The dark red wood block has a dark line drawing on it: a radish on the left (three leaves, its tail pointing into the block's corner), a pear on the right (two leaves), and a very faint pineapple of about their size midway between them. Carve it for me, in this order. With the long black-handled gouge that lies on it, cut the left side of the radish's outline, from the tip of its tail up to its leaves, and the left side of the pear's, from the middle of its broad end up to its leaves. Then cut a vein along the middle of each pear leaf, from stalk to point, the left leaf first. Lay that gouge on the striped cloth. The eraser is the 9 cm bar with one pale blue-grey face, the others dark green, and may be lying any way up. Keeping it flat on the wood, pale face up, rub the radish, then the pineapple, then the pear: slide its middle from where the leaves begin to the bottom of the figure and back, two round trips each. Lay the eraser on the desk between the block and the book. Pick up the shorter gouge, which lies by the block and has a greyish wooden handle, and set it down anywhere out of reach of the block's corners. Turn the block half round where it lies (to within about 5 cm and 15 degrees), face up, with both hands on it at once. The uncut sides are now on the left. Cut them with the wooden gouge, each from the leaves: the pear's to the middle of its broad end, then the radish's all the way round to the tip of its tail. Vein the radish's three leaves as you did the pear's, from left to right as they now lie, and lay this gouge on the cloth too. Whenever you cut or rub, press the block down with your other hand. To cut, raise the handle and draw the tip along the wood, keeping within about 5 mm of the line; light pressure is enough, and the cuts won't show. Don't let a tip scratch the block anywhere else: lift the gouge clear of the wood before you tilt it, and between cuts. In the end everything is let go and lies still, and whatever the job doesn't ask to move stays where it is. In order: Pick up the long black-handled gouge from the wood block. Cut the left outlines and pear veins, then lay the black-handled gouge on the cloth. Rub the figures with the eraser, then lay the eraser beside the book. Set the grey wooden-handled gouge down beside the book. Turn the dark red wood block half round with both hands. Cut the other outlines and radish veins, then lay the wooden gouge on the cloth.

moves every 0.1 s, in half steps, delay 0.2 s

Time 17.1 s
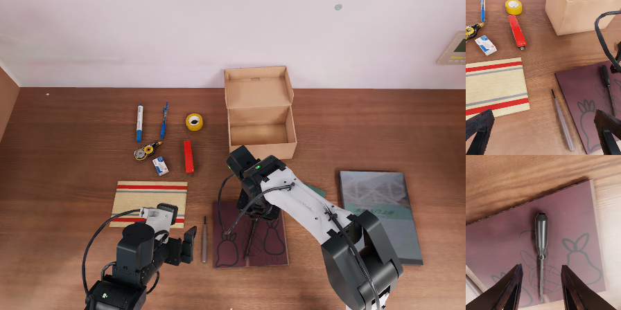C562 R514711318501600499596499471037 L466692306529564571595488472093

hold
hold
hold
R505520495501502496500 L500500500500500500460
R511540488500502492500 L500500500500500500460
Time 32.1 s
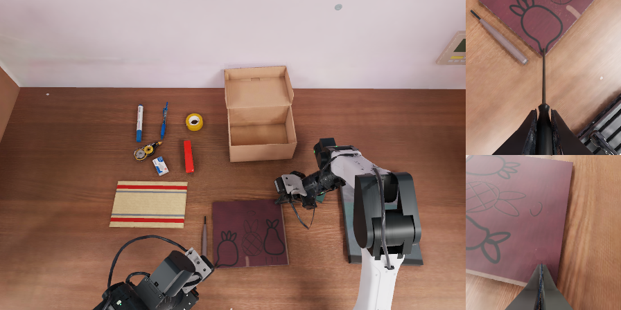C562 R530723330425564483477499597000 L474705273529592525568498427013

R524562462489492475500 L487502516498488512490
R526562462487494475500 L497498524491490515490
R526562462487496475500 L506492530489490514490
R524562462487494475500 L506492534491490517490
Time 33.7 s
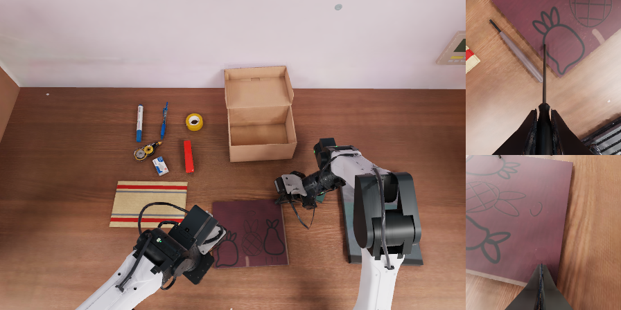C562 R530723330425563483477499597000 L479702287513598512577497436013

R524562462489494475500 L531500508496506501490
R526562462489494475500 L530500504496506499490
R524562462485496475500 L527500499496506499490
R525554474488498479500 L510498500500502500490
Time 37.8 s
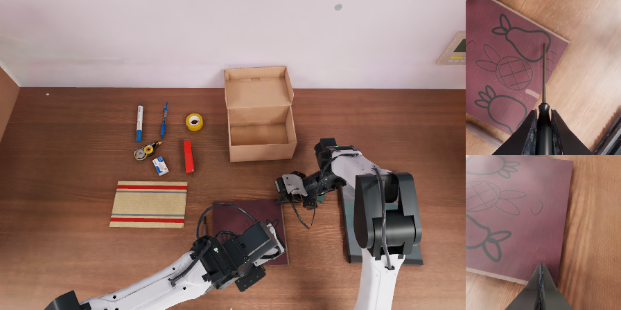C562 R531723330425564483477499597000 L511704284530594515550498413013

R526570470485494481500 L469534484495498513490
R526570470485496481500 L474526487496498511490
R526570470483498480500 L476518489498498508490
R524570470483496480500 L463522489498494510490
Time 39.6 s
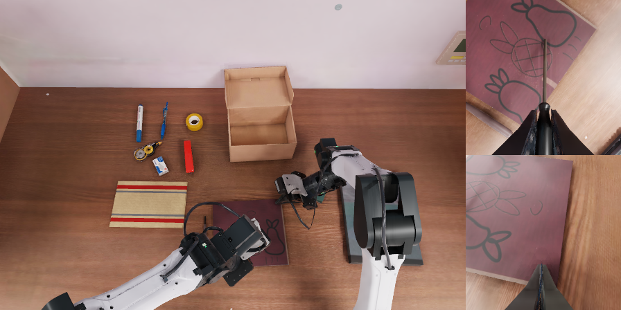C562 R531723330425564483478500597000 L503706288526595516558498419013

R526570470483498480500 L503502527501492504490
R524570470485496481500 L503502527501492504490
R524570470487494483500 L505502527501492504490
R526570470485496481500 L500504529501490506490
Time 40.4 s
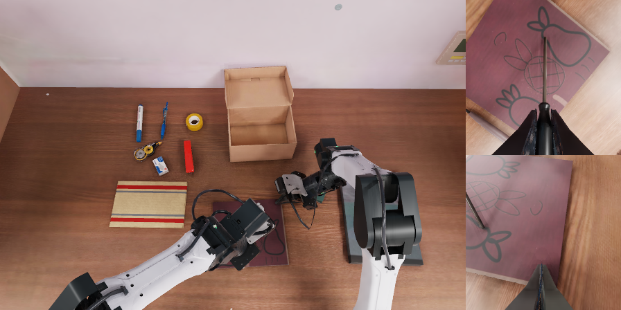C562 R531723330425564483478500597000 L506707296524596517563498422013

R526570470483498480500 L524502492496506499490
R520556473488496479500 L511496496500502500490
R515540476494494480500 L495492503504496501490
R515540476496494479500 L502474511507498495490
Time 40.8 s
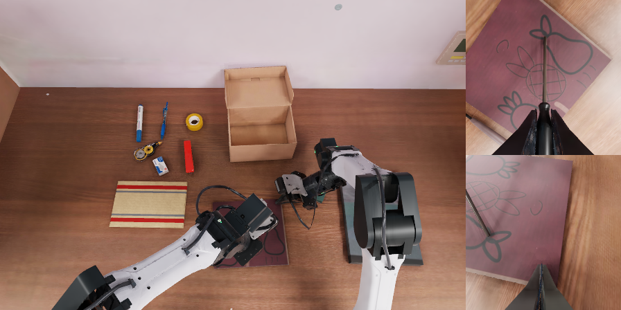C562 R531723330425564483478500597000 L508707298524596516563498422013

R515538474494492478500 L511454516508500489490
R504512478494496489500 L517442497509504494490
R494486487496498499500 L516434481509506498490
R493486482494498499500 L510444471506506499490
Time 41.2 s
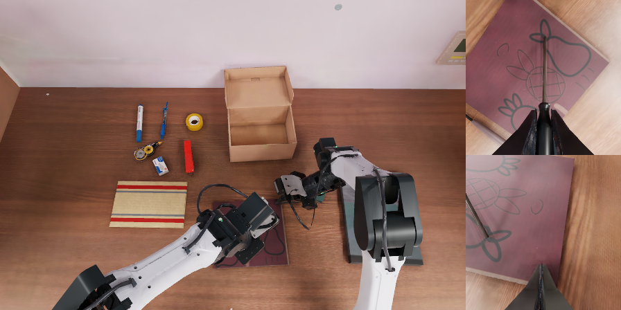C562 R531723330427566484477498597000 L509705299524596517563497422013

R493484482 L509456473506506501490
R498490489 L507464477500502498490
R501494494 L511466478499500494490
R504504509497502504500 L509470485502498492490
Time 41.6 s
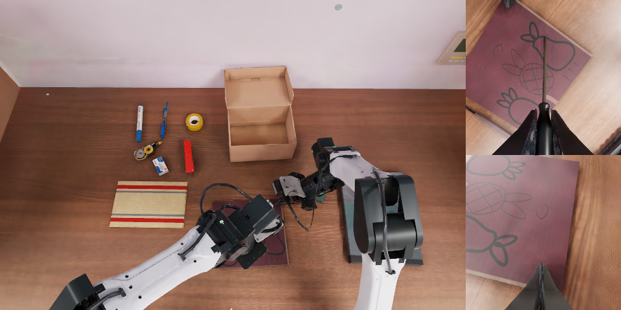C562 R530721328428567482475499597000 L510700295524596514559497419013

R508508522498504508500 L508474491504498493490
R508508522498504508500 L497490495504496499490
R505508517498504508500 L487502495506496503490
R504512509496502507500 L487502495506496503490
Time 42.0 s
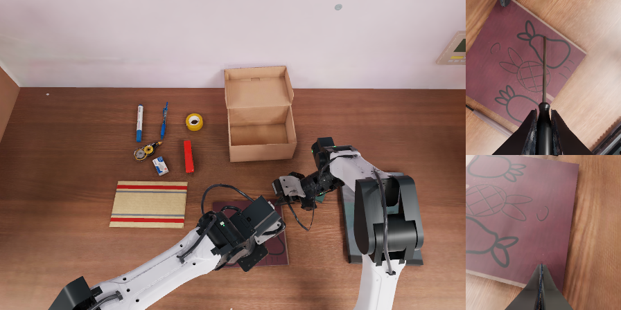C562 R530721329428567483476499597000 L510698294524596514559497419013

R503512507497502506500 L489502494504496503490
R503512507497502506500 L489502494504496501490
R503512507497502506500 L491500494
R503512507497502506500 L489500494
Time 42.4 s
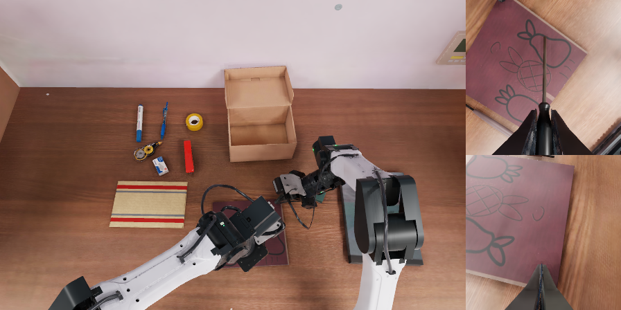C562 R530720329427566483476498597000 L510699294524596514559497419013

R503514507495502505500 L489500494
R503514507495502505500 L491500494
R505514507497502506500 L491500494
R505512507497502506500 L491498494
R505512507497502506500 L491498494
R503514507497500506500 L491498494
R503514507497500506500 L491498494
R503514507497502506500 L491498494
R503512507495502505500 L493498495
R503512507495502505500 L494500497
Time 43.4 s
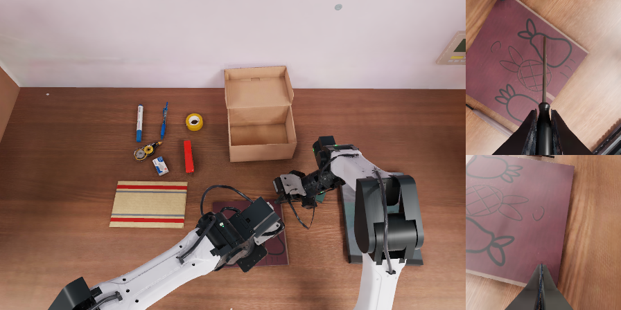C562 R530720329427566483476498597000 L509699293524596514559497420013

R503512507497502506500
R503512507495502505500
R503512507495502503500
R505512507
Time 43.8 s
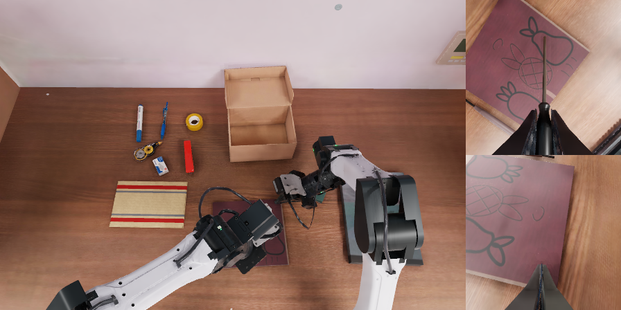C562 R530720329427566483476498597000 L509699293523596516560499420013

R510532510495502503500 L506502511500498502490
R516552511493502503500 L511502525498498502490
R522574490487498493500 L518510542495494503490
R527582467483494482500 L524518554493492505490
R525574468485494481500 L515526548493492507490
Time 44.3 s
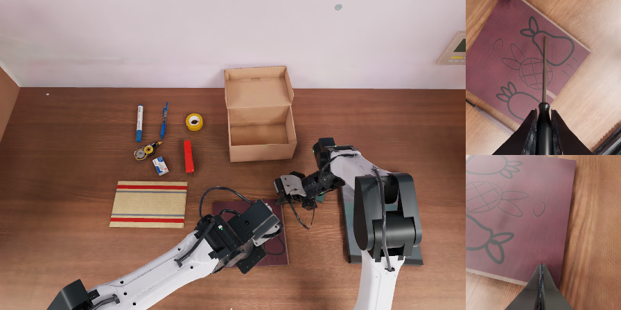C562 R531723329426565482477500597000 L509699294522596516561499421013

R527574469484496478500 L507532536492494509490
R527574469485494481500 L495534513490498508490
R527574469485494481500 L486536499490498510490
R527574469485494481500 L485532493490500508490
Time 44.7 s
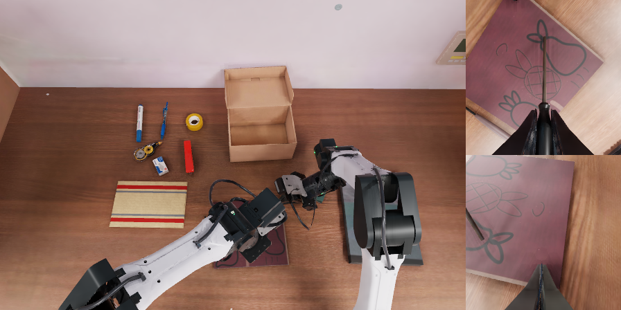C562 R531723329425564482477501597000 L510704299517598513564499423013

R527574469484496478500 L483536491488500510490
R527574469485494481500 L491524496490500508490
R527574469485494481500 L496516501493500505490
R527574469485494481500 L493516513496496507490
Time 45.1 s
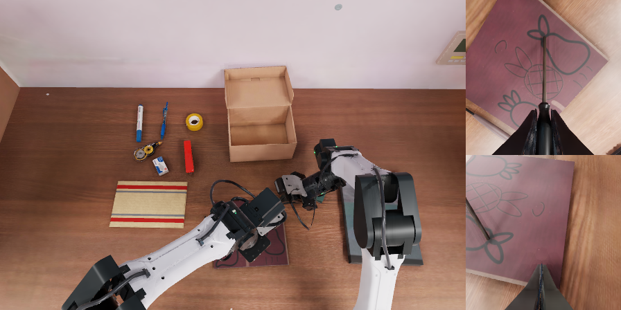C562 R531723329425564482477500597000 L510705299516598512564499423013

R527574469484496478500 L487516526498492508490
R527574469485494481500 L486516532498492508490
R527574469485494481500 L483516535498490508490
R527574469485494481500 L483516533498490508490
R527574469484496478500 L483516533498490508490
R527574469485494481500 L484516529498492508490
R527574469485494481500 L484516528498492508490
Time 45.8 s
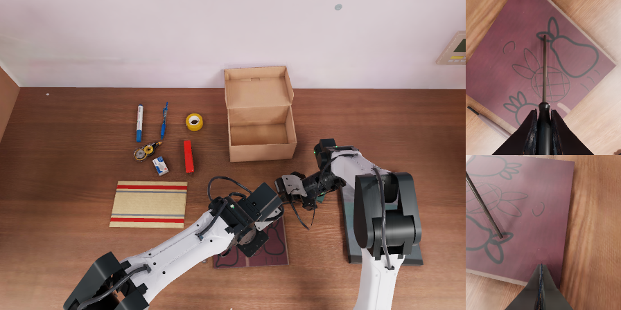C562 R531723329425564482477500597000 L509705302515598512567499425013

R527574469485494481500 L495506515497496504490
R527574469484496478500 L503498505496500499490
R527574469485494481500 L513484509501502494490
R527574469485494481500 L522470514504502491490
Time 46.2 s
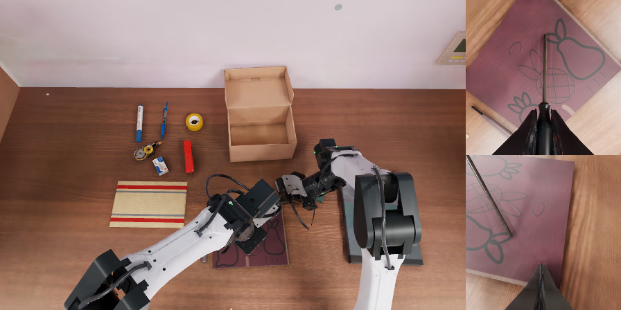C562 R531723329425564482477500597000 L508706303515598513568499427013

R527574469485494481500 L533464507506506489490
R527574469484496478500 L543458500508510489490
R527574469485494481500 L529482479503512496490
R527574469485494481500 L514506462496514501490
R527574469485494481500 L498526469491508506490
R527574469484496478500 L486540477487504512490
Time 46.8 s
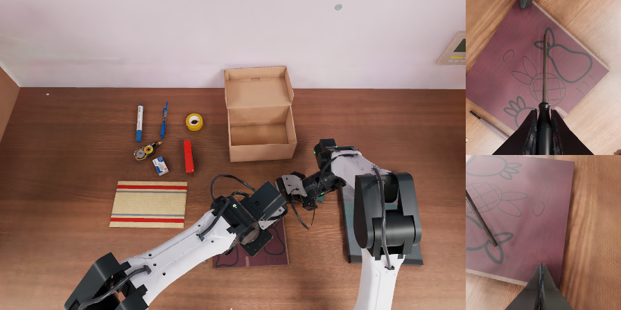C562 R531723329425564482477500597000 L512703302518597514565499424013

R527574469483494480500 L484536487490502510490
R527574469485494481500 L482538486487502512490
R527574469485494481500 L489524494490500508490
R527574469484496478500 L494516501493500505490
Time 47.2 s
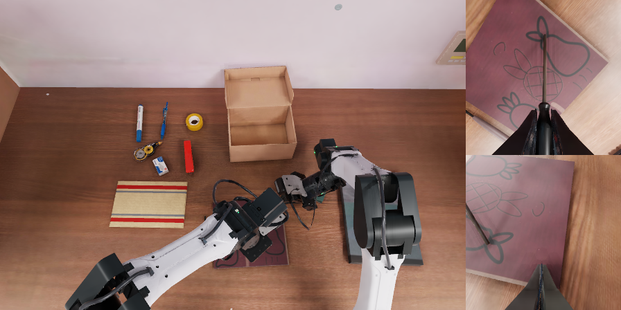C562 R531723329425564482477500597000 L511706299516598512564499423013

R527574469485494481500 L500514512495498505490
R527574469485494481500 L504514523497496504490
R527574469485494481500 L509514526
R527574469484496478500 L513514529
R527574469485494481500 L515514529
R527574469487494481500 L517514530
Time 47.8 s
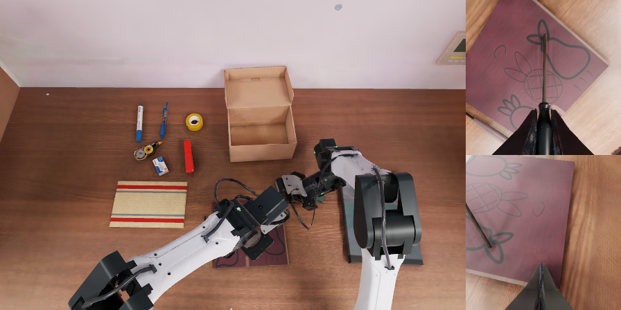C562 R531723329425564482477500597000 L512706300515598512564499423013

R527574469485494481500 L513514527
R527574469484496478500 L511512525496498501490
R527574469484494478500 L506504513498498500490
R527574469486492479500 L503496505498500498490
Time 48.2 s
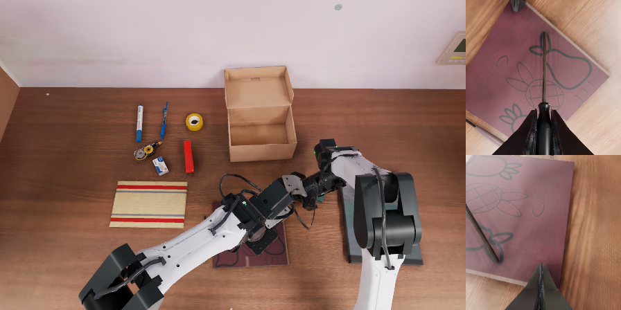C562 R531723329425563482477500597000 L514706303515598512564499424013

R527574469486494479500 L508476512503502494490
R526574470484496478500 L515454519508502489490
R513518494494500491500 L487440506506502489490
R498460520506502503500 L459428490502502490490
R508432524506508503540 L415452506510506482490
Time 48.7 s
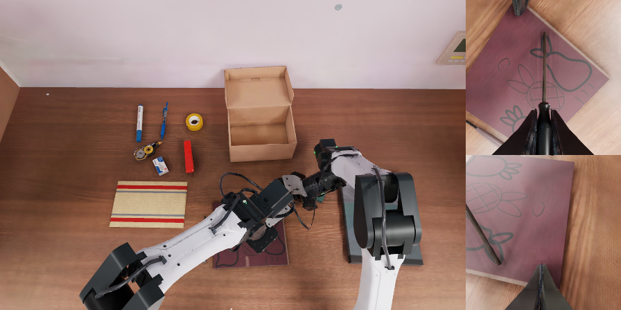C562 R531723329425563482477500597000 L514705304516598513565499424013

R519404526506512503540 L381490524515508476490
R551426532506538503540 L359520535517514477490
R581466534503562505523 L357530531517520477490
R603500524491580504513 L364528530519526475490
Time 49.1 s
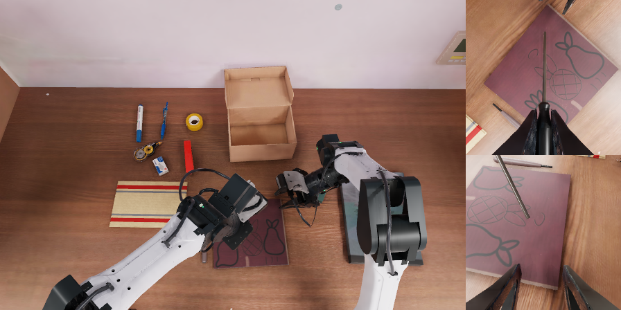C562 R532715330425564485480499598044 L499698307526594523568499426013

R605516515481584504500 L368526527520530473490
R585510513480576506500 L375528526520534469490
R569502510482566509500 L379532525521536467490
R550502506482550509500 L380522538527538467490
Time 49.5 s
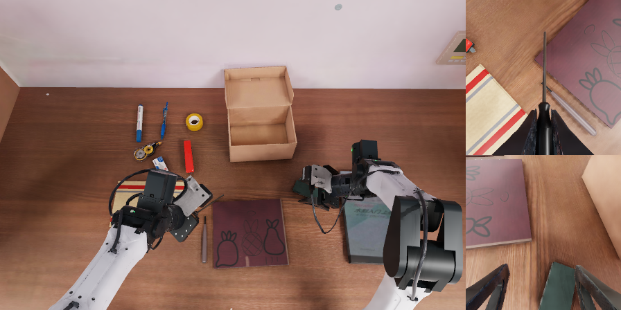C562 R548714335426564519518491598062 L471703315536588532569498428013

R538504501484538507500 L379510547535536466490
R526506501487528504500 L377498555543534466490
R522504500491522502500 L374492561547532467490
R516504501494514501500 L397502549544530472490
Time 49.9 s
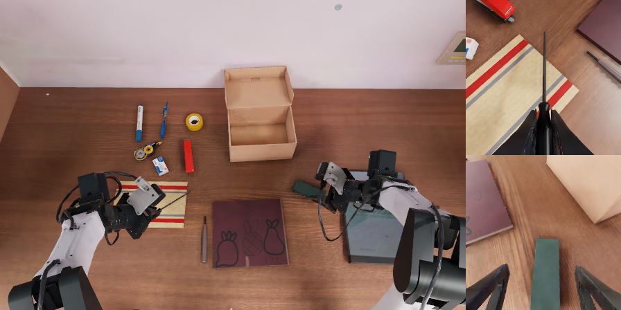C562 R555713336431563535542496591062 L445710320550579535565492425013

R512504500496508501500 L416510543543524478490
R507504507497502504500 L465524524531520486490
R504504513499498506500 L499538506518516491490
R506504513499498506500 L518534500508512491490
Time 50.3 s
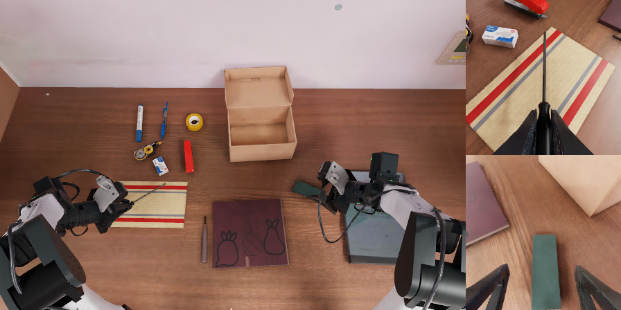C562 R556713336432564537547498588062 L428714325562568539558493419013

R506504513499498506500 L523532496502506490490
R506506511 L519520498500504490490
R506506509 L515510499500502490490
R506506509 L498494508508500489490
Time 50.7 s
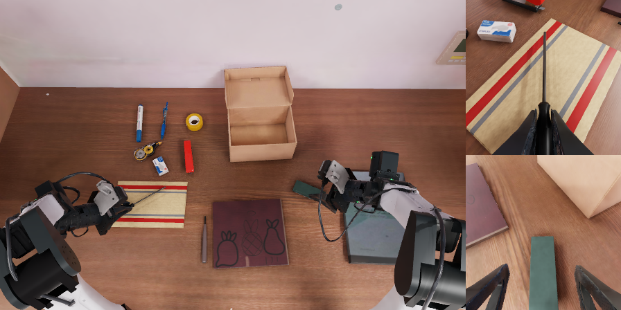C562 R556713337432563537547498588062 L427719325564566539554497416013

R506506509 L486480518514500489490
R506506509 L488482518513500488490
R506506509 L488484518512500490490
R505504507 L493490513508500491490
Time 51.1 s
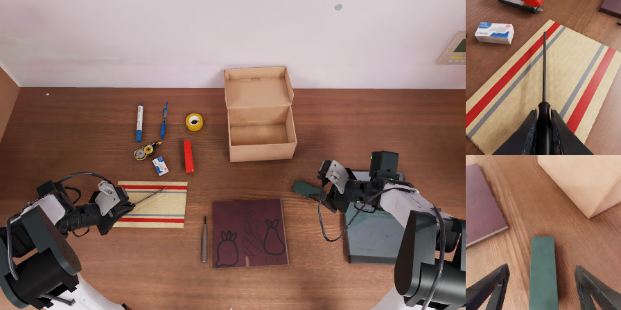C562 R556713337432563537547499588062 L427719326565565540553499415013

R501502504 L496494509506500491490
L496494511506500491490
L496494511506500491490
L496494511506500491490
